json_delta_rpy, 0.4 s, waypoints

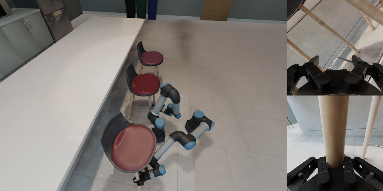R -480 658 269, -1 96 -28, 99 -4 -15, 15. L 388 214 240, 72 70 3, 47 -45 -76, 85. Camera -834 661 1746, 68 -17 -71, -25 -97 0

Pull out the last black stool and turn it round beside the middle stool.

{"right": {"position": {"x": 1.8, "y": -1.1, "z": 0.1}, "rotation": {"roll": 0.0, "pitch": 0.0, "yaw": 0.8}}, "left": {"position": {"x": -0.6, "y": 0.3, "z": 0.3}}}
